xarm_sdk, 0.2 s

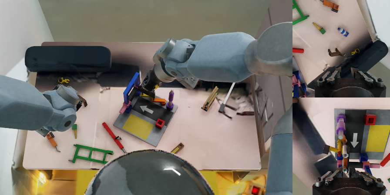R 577 -44 109, 24 35 -91, -83 56 0, 15. L 548 184 164, 57 0 -82, 58 71 41, 26. Camera 5 8 1215, 43 -5 -90, -11 -99 0
right.set_servo_cartesian([577.2, -43.9, 109.0, 179.9, 24.9, -124.3])
right.set_gripper_position(123)
left.set_servo_cartesian([548.1, 183.7, 164.5, 153.7, 23.6, 129.5])
left.set_gripper_position(211)

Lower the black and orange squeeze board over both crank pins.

right.set_servo_cartesian([576.4, -43.7, 104.6, 179.8, 25.0, -124.4])
right.set_gripper_position(0)
left.set_servo_cartesian([548.1, 183.6, 164.4, 153.7, 23.6, 129.4])
left.set_gripper_position(219)
